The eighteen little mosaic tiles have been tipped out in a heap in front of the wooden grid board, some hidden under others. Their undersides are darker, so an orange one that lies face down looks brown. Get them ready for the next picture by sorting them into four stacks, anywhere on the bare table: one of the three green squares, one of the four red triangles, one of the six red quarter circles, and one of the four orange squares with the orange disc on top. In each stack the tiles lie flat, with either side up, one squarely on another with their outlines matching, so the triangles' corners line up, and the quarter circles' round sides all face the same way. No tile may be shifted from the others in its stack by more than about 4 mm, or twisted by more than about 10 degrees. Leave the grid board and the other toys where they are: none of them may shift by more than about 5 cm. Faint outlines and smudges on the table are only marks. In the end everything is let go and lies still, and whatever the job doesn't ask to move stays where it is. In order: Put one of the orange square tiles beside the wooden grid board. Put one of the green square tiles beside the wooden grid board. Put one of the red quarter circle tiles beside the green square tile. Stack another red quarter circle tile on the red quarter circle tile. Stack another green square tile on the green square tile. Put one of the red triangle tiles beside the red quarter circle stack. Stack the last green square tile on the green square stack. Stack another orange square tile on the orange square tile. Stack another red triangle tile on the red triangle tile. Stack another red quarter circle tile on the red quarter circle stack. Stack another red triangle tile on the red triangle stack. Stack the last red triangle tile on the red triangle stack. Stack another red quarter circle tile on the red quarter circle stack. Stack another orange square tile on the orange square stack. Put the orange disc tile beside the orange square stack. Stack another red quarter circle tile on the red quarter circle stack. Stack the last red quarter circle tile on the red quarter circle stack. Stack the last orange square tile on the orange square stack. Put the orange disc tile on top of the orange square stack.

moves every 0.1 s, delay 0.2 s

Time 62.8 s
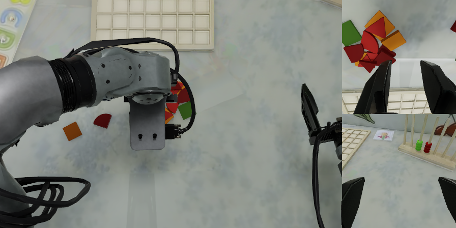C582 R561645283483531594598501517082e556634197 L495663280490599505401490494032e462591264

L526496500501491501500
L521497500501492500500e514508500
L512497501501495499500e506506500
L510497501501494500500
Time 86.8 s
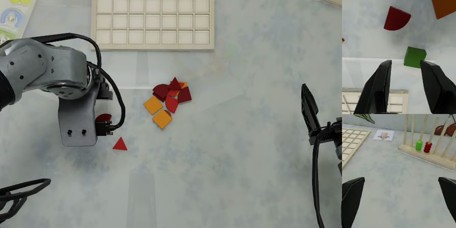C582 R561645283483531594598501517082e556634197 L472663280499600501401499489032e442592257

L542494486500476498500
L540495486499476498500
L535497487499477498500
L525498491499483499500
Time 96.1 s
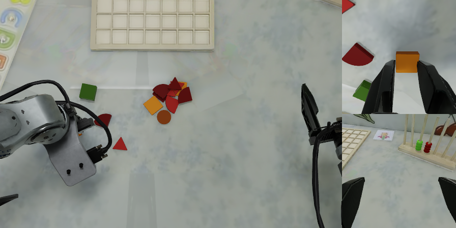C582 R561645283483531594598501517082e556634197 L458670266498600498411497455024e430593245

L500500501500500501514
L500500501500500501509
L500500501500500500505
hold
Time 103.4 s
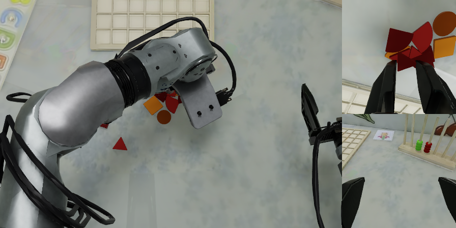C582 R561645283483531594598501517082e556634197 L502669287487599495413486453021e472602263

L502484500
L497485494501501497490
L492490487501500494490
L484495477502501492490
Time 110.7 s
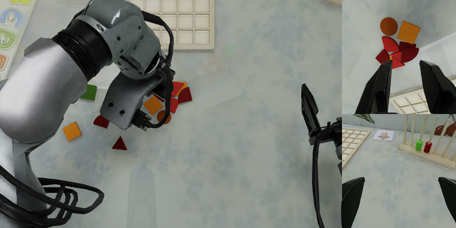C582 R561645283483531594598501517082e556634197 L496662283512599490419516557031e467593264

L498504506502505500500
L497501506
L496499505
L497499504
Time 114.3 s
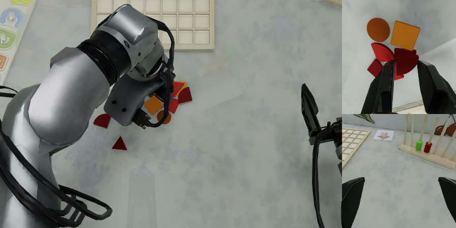C582 R561645283483531594598501517082e556634197 L497670284512599490422516561023e471599264

L498501500501500501493
L498501500500500500493
hold
hold
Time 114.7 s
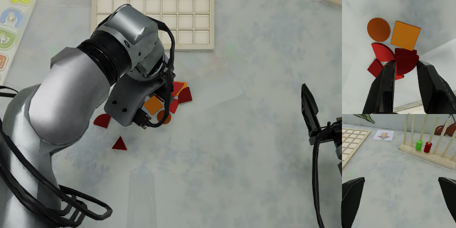C582 R561645283483531594598501517082e556634197 L497670284512599490422516561023e471599264

hold
hold
L498493500
L498486500
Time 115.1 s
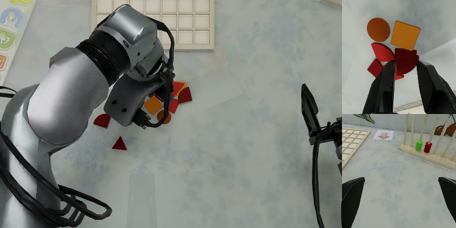C582 R561645283483531594598501517082e556634197 L497670284512599490422516561023e470599264

L491482495503496505490
L490481491505492506490
L484485482506490506490
L481488477506492505490
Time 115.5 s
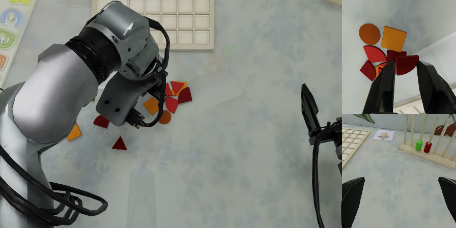C582 R561645283483531594598501517082e556634197 L489666283503600496417505555023e462595263

L482490478505493504490
L482492478505495504490
L483494481505495504490
L484494483506495503490
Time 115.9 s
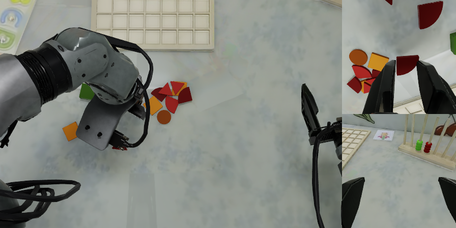C582 R561645283483531594598501517082e556634197 L481665277496600501412495547023e451592261

L489495486505496502490
L496496492503498500490
L498497494503498501490
L497497494504496502490
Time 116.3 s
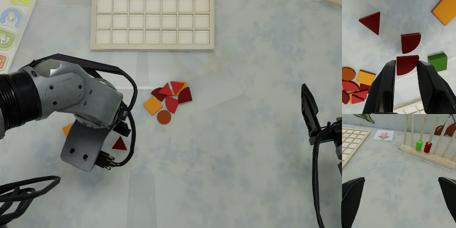C582 R561645283483531594598501517082e556634197 L473664272489599506410488541023e444590258

L495497493505495502490
L497498493504496501490
L499499495503497501490
L502502498
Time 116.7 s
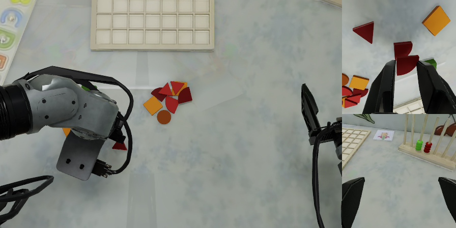C582 R561645283483531594598501517082e556634197 L471663270485598510408482536023e442590257

L503504500
L504506502
L505504502
L505502502
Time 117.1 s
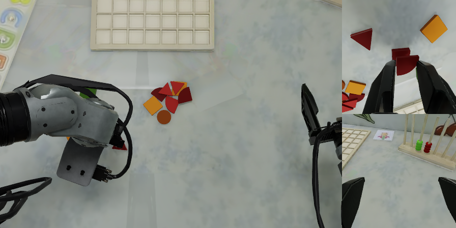C582 R561645283483531594598501517082e556634197 L470665269482598511408480534023e441591256

L505500501
L505499501
L505499501
L505499501
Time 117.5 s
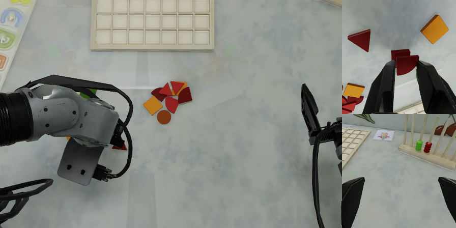C582 R561645283483531594598501517082e556634197 L470666270482598511408480534023e442592256

L505499502
L503499502
L502499501
hold
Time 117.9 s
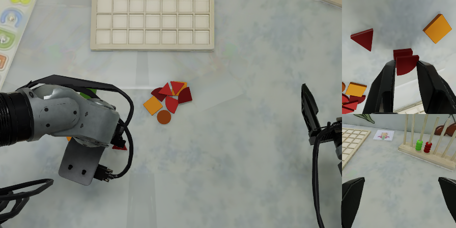C582 R561645283483531594598501517082e556634197 L471666270484598511408481535023e442592257

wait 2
L500502501499500499490
L500505502
L500508502497500499490
L500508500497500499490
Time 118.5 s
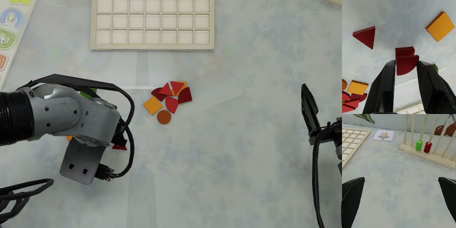C582 R561645283483531594598501517082e556634197 L471666271485598511408482534023e442592257

L498508499
L498507499
L498506499
L499504498
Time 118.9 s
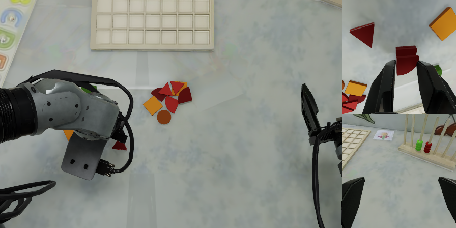C582 R561645283483531594598501517082e556634197 L471668271487599510407484534023e443593257

L499502497
L499502497
L499502497
L499502498
L499502498
L499501498
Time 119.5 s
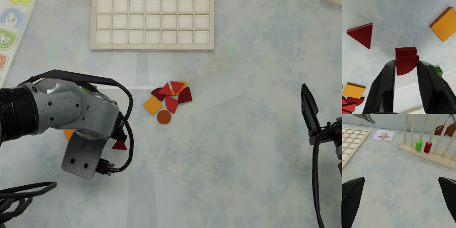C582 R561645283483531594598501517082e556634197 L471669271486599509408484534023e443593257

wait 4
L500500498
hold
hold
hold
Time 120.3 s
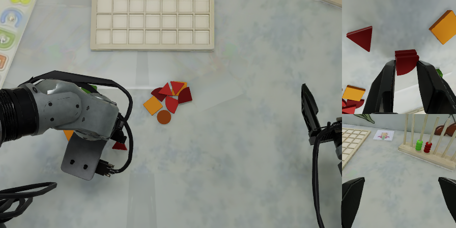C582 R561645283483531594598501517082e556634197 L471669271486599509408484535023e443594257

hold
hold
L500500500500500500514
L500500500500500500509
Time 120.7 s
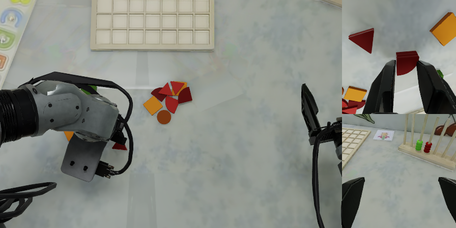C582 R561645283483531594598501517082e556634197 L471669270486599509408484535024e443594257

L500500500500500500505
hold
hold
hold
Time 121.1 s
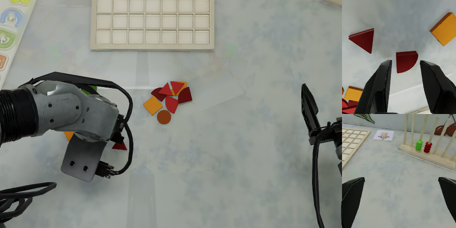C582 R561645283483531594598501517082e556634197 L471669270486599509408484535031e443593257

L500493500
L500486500
L506481504500492498500
L514481505498484496500
L526484510498479495500
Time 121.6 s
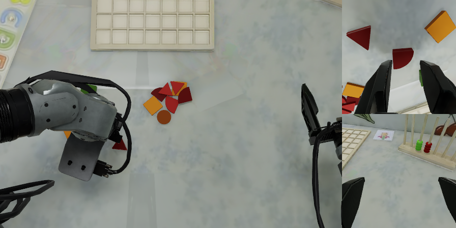C582 R561645283483531594598501517082e556634197 L471666271486599509407484533031e443592257

L535486516499477495500
L527491514500484496500
L527492516500483496500
L531493518500483497500
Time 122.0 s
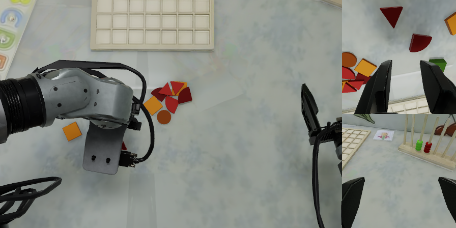C582 R561645283483531594598501517082e556634197 L480662274489599504401488512031e447591259

L532493517500484497500
L528494516500484497500
L524495515500484497500
L524496513499485497500
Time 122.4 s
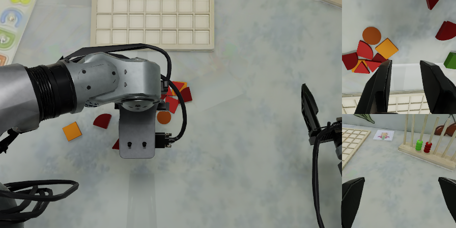C582 R561645283483531594598501517082e556634197 L488661278490599501401490495031e454593262

L518496511499488497500
L516496509499487497500
L514497508499486497500
L513497507499486497500
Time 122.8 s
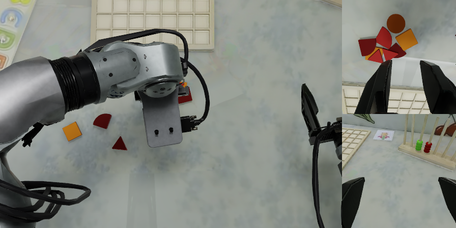C582 R561645283483531594598501517082e556634197 L495660282492600498402492480031e459595264

L510497506500488497500
L507500505500493498500
L505503503500497499500
L505505503
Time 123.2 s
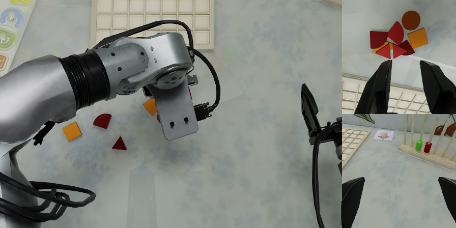C582 R561645283483531594598501517082e556634197 L497661283494600497405493468031e461596264

L504502503
L502500503
L502498503
L503498503
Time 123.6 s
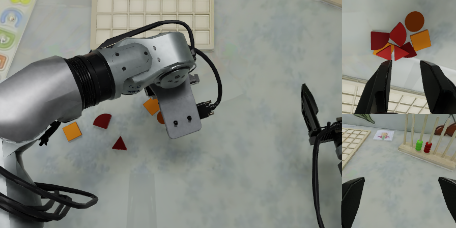C582 R561645283483531594598501517082e556634197 L498662283493600496406492468031e462597264

L502498503
L502498503
L503499501
L502499501
L502499501
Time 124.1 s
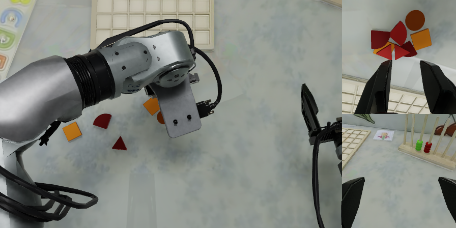C582 R561645283483531594598501517082e556634197 L498662284494600496406493468031e462597264

L501499501
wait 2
L501499501501491499500
L502499501502483499500
L503499500502478498500
L503500499501477498500
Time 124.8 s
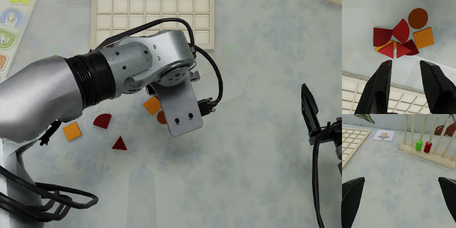C582 R561645283483531594598501517082e556634197 L498662285495600498409494459031e462597264

L503500499500476498500
L503501499500476498500
L505502497500476498500
L506502497500477498500
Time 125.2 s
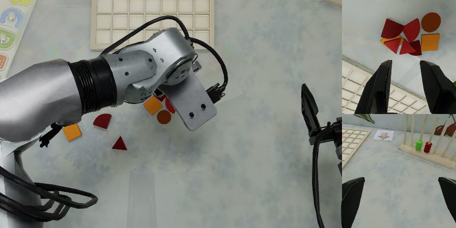C582 R561645283483531594598501517082e556634197 L500661286498600500425498434031e463597264

L505502497499476498500
L504502498499476498500
L504503498499476498500
L504502499499477498500
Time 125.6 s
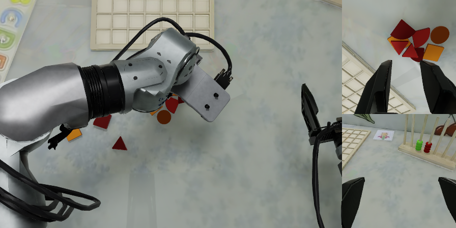C582 R561645283483531594598501517082e556634197 L501661286500600500446500416031e464599264

L502502498499476498500
L501502499500476499500
L500505500499479499500
L501507501499483499500
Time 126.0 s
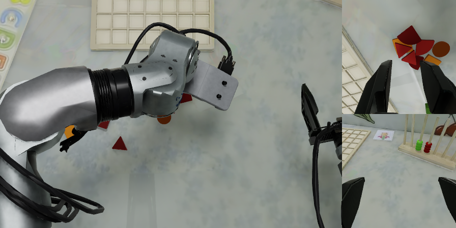C582 R561645283483531594598501517082e556634197 L503662285502600501471501404031e466601264

L499505501499489499500
L500503500500495500500
L499501499
L499502498
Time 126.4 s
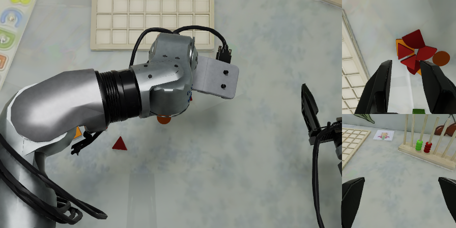C582 R561645283483531594598501517082e556634197 L503663286503600501483502401031e468603264

L499502498
L499502498
L500501498
hold
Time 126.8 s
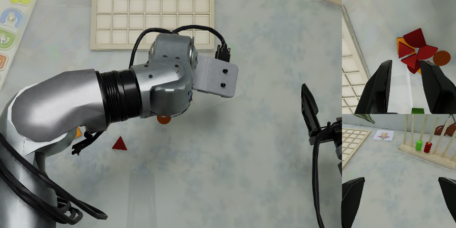C582 R561645283483531594598501517082e556634197 L502663286503600501484502401031e468603263

hold
L500506500
L500510500499500499500
L501512501
L501510502
L500506502
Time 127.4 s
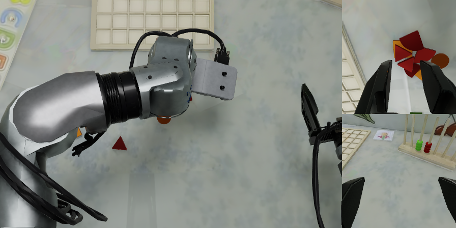C582 R561645283483531594598501517082e556634197 L503666285504600499484499401031e468605263

L499506503
L500507502
L499507502
L500506502
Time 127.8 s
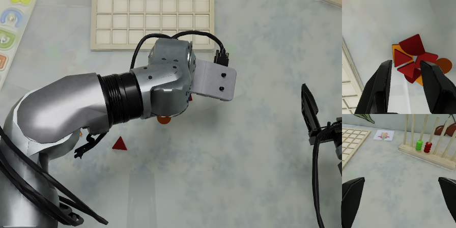C582 R561645283483531594598501517082e556634197 L503669285504600499484499401031e468606263

L499505502
L499504502
L500502502
L500501502
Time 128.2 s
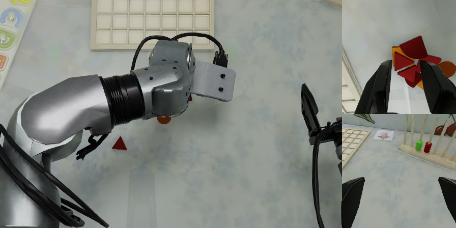C582 R561645283483531594598501517082e556634197 L503670285504600499484500401031e468607263

hold
hold
hold
L499500502501501500482
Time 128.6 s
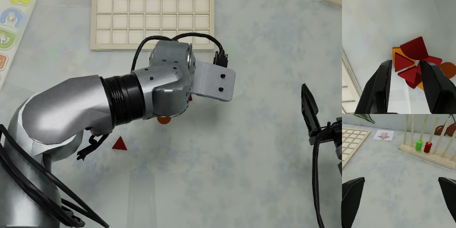C582 R561645283483531594598501517082e556634197 L503670285504600499484500401031e468607263

L499500502501501500482
L499500501501500500489
L499500501500500500492
L499500501500500500492
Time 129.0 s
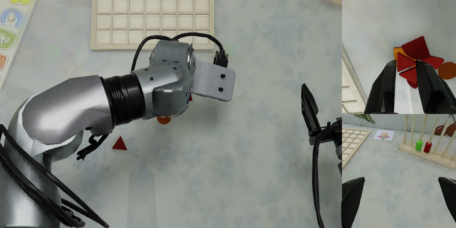C582 R561645283483531594598501517082e556634197 L503670286504600500483501401021e468607263

L499500500500500500492
hold
hold
hold
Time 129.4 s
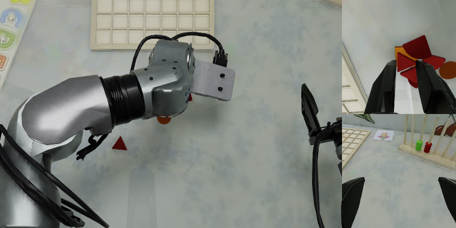C582 R561645283483531594598501517082e556634197 L502670286504600500483501401021e468607263

L500493499
L500485500
L498483497500508500490
L497485493500516499490
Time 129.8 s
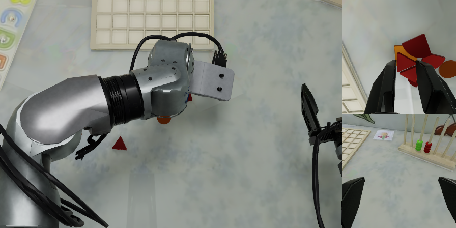C582 R561645283483531594598501517082e556634197 L502668287503600501483502402021e466606263

L491490485499522499490
L487492480500525500490
L482493474500525500490
L479494470501526499490
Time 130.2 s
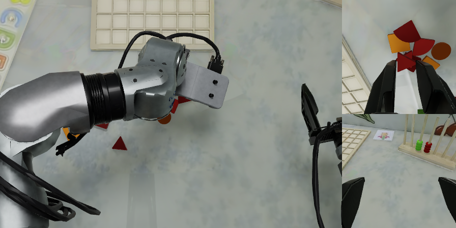C582 R561645283483531594598501517082e556634197 L497664282504600500461501408021e459601263

L477495467500525499490
L477496466501526499490
L487498476500518499490
L487499477500518499490
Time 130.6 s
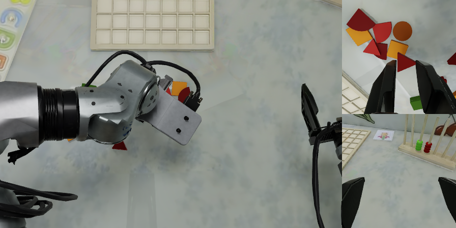C582 R561645283483531594598501517082e556634197 L488663272503600499438501421021e448597260

L486499479500518499490
L485499481501516499490
L489500482500516499490
L491501483500515499490
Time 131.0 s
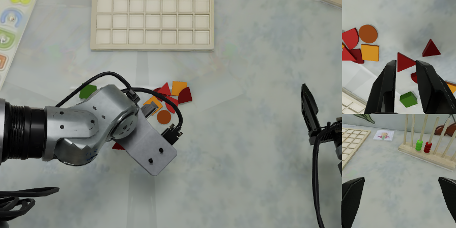C582 R561645283483531594598501517082e556634197 L483663266504600499425502434021e442594257

L490501485500515500490
L493501488500512500490
L495501491500514500490
L495501491500516499490
